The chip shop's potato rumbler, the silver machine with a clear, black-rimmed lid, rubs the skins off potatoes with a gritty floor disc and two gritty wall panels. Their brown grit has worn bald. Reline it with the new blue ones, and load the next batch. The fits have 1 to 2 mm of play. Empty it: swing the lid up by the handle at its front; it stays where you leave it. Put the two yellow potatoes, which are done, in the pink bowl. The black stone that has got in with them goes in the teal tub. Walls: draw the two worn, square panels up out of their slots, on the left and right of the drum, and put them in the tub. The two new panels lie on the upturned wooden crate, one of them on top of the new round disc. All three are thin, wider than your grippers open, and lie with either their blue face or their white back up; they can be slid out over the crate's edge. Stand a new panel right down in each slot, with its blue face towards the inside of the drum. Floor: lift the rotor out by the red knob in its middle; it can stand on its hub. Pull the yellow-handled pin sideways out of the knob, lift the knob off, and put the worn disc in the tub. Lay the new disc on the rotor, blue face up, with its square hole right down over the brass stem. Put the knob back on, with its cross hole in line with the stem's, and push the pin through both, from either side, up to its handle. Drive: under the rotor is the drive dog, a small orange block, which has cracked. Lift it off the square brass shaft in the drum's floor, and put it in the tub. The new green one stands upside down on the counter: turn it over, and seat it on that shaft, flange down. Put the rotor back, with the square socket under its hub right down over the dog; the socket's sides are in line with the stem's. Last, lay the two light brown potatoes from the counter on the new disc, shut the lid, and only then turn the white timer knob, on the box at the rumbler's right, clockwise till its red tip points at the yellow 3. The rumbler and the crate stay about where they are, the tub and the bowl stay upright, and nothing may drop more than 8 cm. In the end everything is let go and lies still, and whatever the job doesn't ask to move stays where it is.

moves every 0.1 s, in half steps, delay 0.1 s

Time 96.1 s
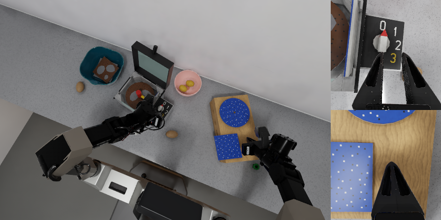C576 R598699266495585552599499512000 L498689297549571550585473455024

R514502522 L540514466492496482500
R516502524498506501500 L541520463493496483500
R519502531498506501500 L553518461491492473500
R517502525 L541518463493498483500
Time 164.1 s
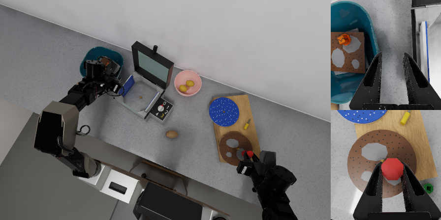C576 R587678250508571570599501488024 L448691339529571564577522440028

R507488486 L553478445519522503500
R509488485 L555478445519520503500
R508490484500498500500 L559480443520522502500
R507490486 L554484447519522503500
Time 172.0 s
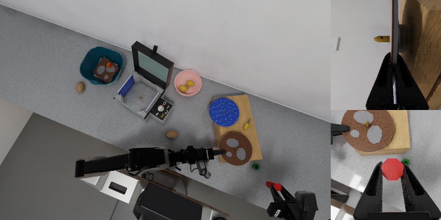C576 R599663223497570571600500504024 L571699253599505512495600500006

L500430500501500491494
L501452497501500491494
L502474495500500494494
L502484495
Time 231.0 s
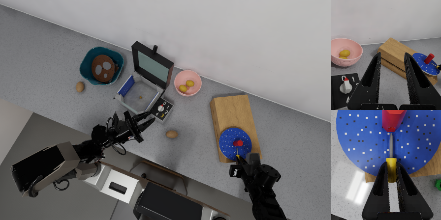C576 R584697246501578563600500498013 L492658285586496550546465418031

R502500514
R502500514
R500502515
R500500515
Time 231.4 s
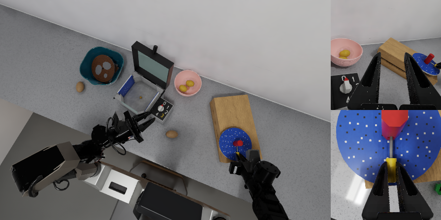C576 R584697249501578563600500498013 L492658285586496550546465418031

R500500515
R500500515
R500500515
R501502513
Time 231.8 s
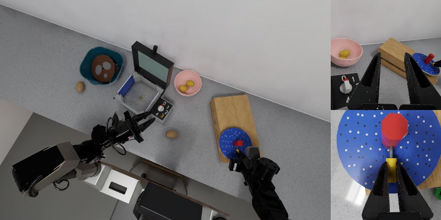C576 R584697251501578563600500498013 L492658285586496550546465418031

R502502514
R500500515
R501500517
R499500513
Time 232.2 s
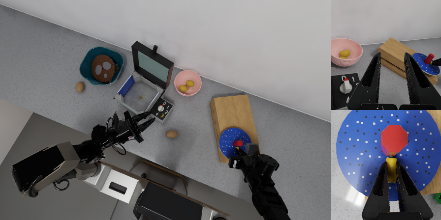C576 R584697254501578563600500498013 L492658285586496550546465418031

R501502508
R500500504
hold
hold
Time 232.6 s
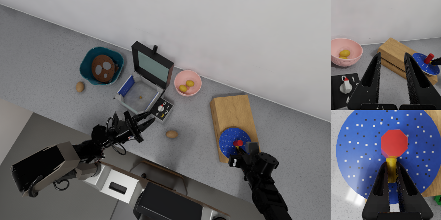C576 R584697255501578562600500498013 L492658285586496550546465418031

hold
hold
R500500500
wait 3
R500500500500500500516
R500500500500500500516
R499500498500500500510
hold
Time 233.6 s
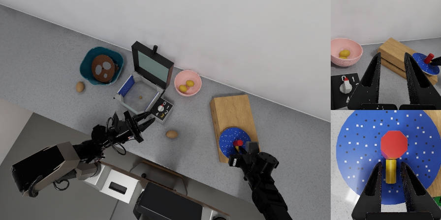C576 R584697255501578563600500498027 L492658285586496550546465418031

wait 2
R500472494
R501442487
R507434486
R512446486
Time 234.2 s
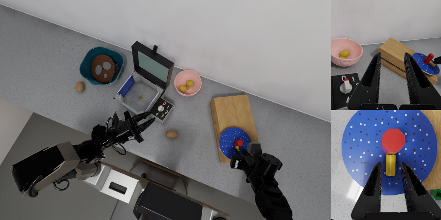C576 R584689253501578563600500498027 L492658285586496550546465418031

R532484472502506499516
R551508461502510499516
R546518464500510500508
R544526464498510501500
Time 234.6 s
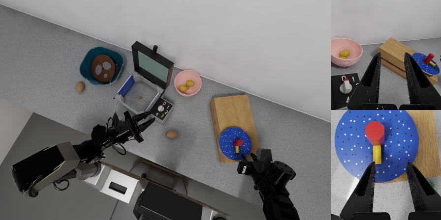C576 R591689247504578563600501493042 L492658285586496550546465418031

R547534463500508500500
R554544458500512500500
R537532469500510500500
R535536470498508501500
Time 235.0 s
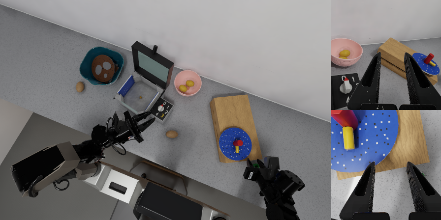C576 R600695241507577563599501488042 L492658285586496550546465418031

R541544468500508500500
R548556458498512501500
R531540470498508501500
R530540472498508501500
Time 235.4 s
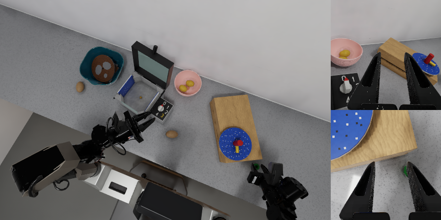C576 R607703235510577563598501483042 L492658285586496550546465418031

R530540474500506500500
R531544470498508501500
R524536475498506501500
R518526480498506501500
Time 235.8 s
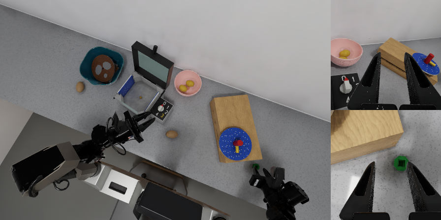C576 R612710231513576563598500480042 L492658285586496550546465418031

R515520483
R512518486
R511516489500502500500
R509514490
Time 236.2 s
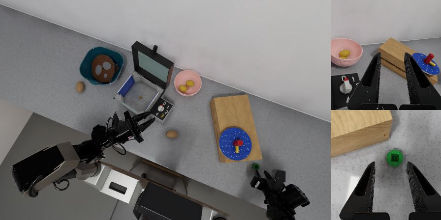C576 R615713229514577563597501477042 L492658285586496550546465418031

R509512490500502500500
R509514490
R509514490500502500500
R505510491
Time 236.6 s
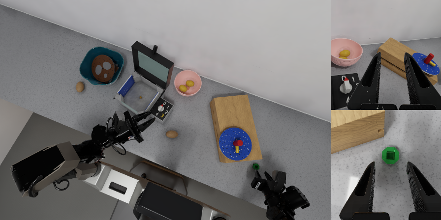C576 R617715228515576563597501476042 L492658285586496550546465418031

R502504495
hold
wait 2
R500522504500504500500
R501544513498506501500
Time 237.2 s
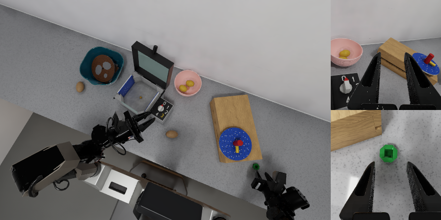C576 R618716228517575564597500475042 L492658285586496550546465418031

R495552513
R497546514498502501500
R501538519
R500536522
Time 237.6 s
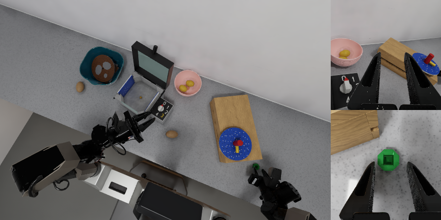C576 R618725231518576562596500472042 L492658285586496550546465418031

R499522513
R500508504
R503500501500500500477
R503498501500500500477
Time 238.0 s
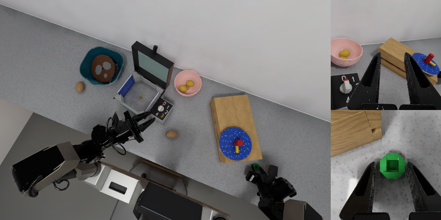C576 R618728232517577562596500473032 L492658285586496550546465418031

R503498501500500500487
R501498502500500500490
R501498502500500500490
R501500502500500500490
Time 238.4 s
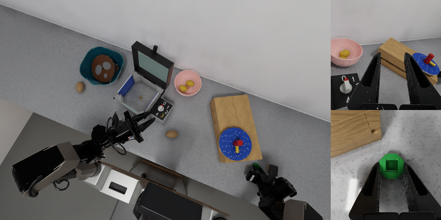C576 R618728233517577562596500473030 L492658285586496550546465418031

R502468499
R499438498
R505422502
R505428502
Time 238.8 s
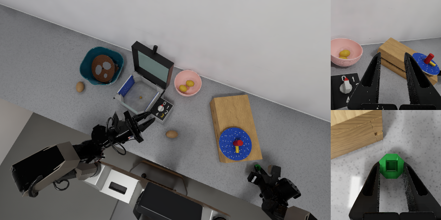C576 R618719232517577561596501473030 L492658285586496550546465418031

R502460499
R503484501
hold
hold
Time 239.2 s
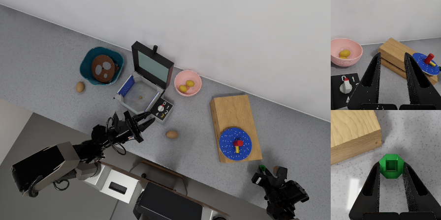C576 R618714232518577562596500473030 L492658285586496550546465418031

hold
R480478498499500509490 L497498497497502499500
R462456496497500519490 L494498496
R470454502501500513490 L495496498
R471452508501498513490 L495498498498500501500
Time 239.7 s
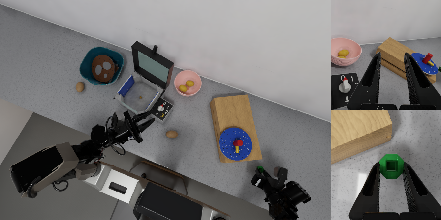C576 R613708231511578561596508472030 L491658284587495549545464418031

R455450506498498520490 L494498496
R450438510498498522490 L494496496496502502500
R469456509499498513490 L495496498
R464462513499498513490 L494492500
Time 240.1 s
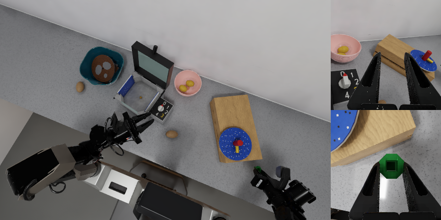C576 R605699232500581559594520473030 L491659283587499548545463418031

R449460517497500523490 L493492499499500498500
R442452522497498525490 L495494498497500499500
R442458526497496523490 L495492498
R438466533495496524490 L495492498497502499500
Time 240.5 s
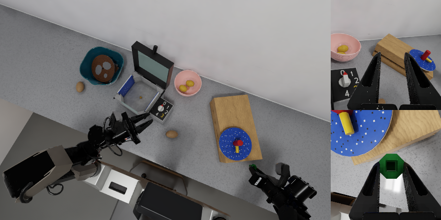C576 R594692235486581556589536471030 L490658283588499548545462419031

R436470533495496524490 L494492496
R435474536494496522490 L496490500497500499500
R436478538492496523490 L497490499
R434478540493496525490 L498488501497498499500
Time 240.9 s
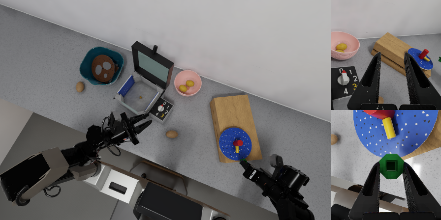C576 R582686242472580553582549470030 L489657282588500547544461419031

R460488523495496515490 L500492500
R460486523495496515490 L499490498
R448482530492498523490 L499490498499502498500
R440478538493496525490 L501490497497502497500
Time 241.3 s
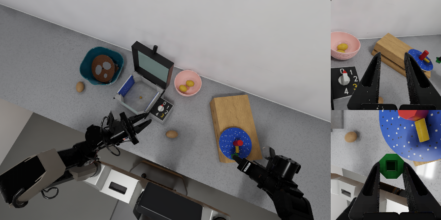C576 R573683248460577549574559468030 L489656282588501548544460420031

R440480538492496523490 L499490498
R438478539491498525490 L499490498
R444478536490498524490 L499490498497500499500
R446478536492496523490 L500490500
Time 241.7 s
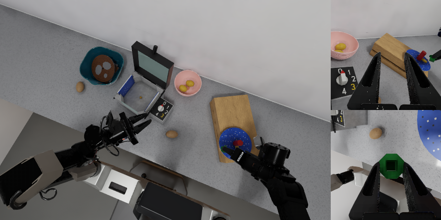C576 R561679255446572544563569464030 L489655282588501548544458420031

R442476537491496525490 L503488501497498499500
R445478534490498524490 L503488501
R446478536490498524490 L504488500497500497500
R442476537491498525490 L504490505
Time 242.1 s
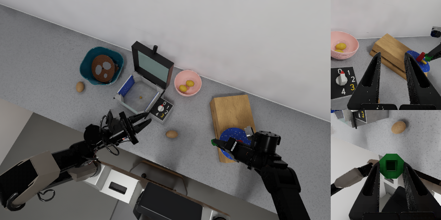C576 R551674262433564539550577460030 L489653283587502549544456422031

R447478533492498523490 L504490505497498499500
R447478533492496523490 L505492507497496499500
R442474537491498525490 L506490504497498497500
R446476536492498523490 L505490502
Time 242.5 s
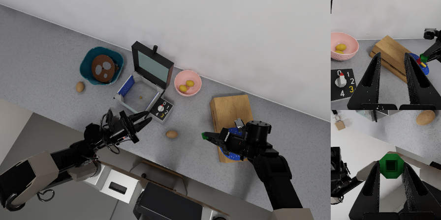C576 R540669269423553534536581454030 L490651284587501550545455423031

R445476534494498522490 L506492504497498499500
R442472537491498525490 L507492506497498497500
R446476531492496523490 L506492504
R447478533492498523490 L506494504497498499500
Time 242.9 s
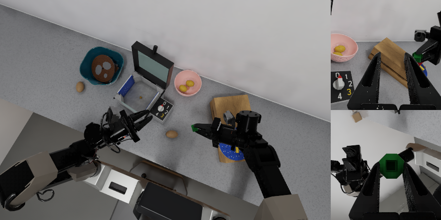C576 R530664275414542530522583448030 L490650285586500551545453424031

R444474536491498525490 L507494506496496500500
R446474531494498522490 L508494503
R447476533494498522490 L509496505497498497500
R443472535491496525490 L508498508497496497500
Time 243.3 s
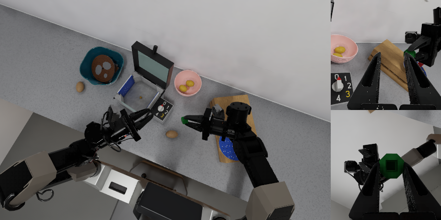C576 R520658282408528527508581442030 L491649286585501553547451426031

R448474530494496522490 L509498505
R451480529493498520490 L509496505497498499500
R454478526493498520490 L509496505
R459480521496498517490 L508500503496498500500
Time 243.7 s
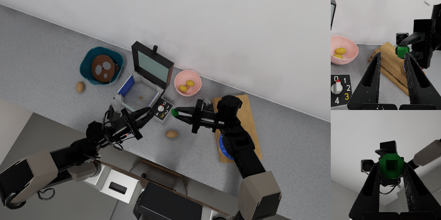C576 R510653288404515525496578437030 L492648287584501555548450428031

R466486516497498514490 L505500502
R477490512499498509490 L506500500
R482492508499498507490 L505498502497500499500
R482490508497498508490 L506500504
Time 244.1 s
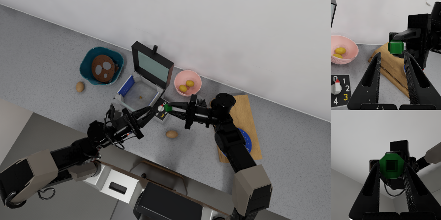C576 R506651291403509524491575435030 L493648287583502556548449429031

R482490508499498507490 L506500504497498499500
R483494507498500505490 L503500503
R485494506498500505490 L505498502
R485492506500498506490 L505498502
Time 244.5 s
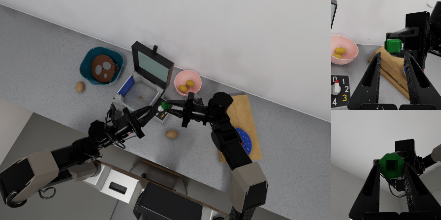C576 R503649293403505523488574433030 L493647288582502557549448430031

R485494506500498504490 L505500502497498499500
R490498502
R496498500 L504500498
hold
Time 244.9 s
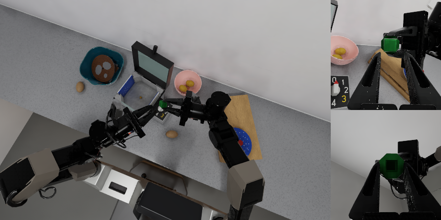C576 R501649294403503523487574434030 L493647288582502557550447431031

hold
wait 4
L513504510
L522506517
L519508514
